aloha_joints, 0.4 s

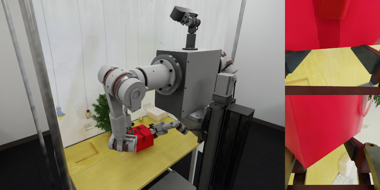R joints 135 -92 -35 104 -5 -112 -144, 320 -57 97, 79 -4 -61, 61 -5 79, 45. L joints -102 -101 138 -98 -13 122 41, 343 113 96, -22 1 -97, -97 11 22, 77. Camera -420 636 771, 72 -61 -34, -65 -76 0
[-1.772, -1.759, 2.408, -1.709, -0.228, 2.129, 0.721, 0.98, 2.350, -1.598, -0.617, 1.820, -0.081, -1.956, -2.507, 0.58]

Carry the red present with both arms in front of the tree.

[-1.779, -1.767, 2.435, -1.660, -0.238, 2.073, 0.700, 1.00, 2.341, -1.571, -0.634, 1.814, -0.099, -1.942, -2.482, 0.57]
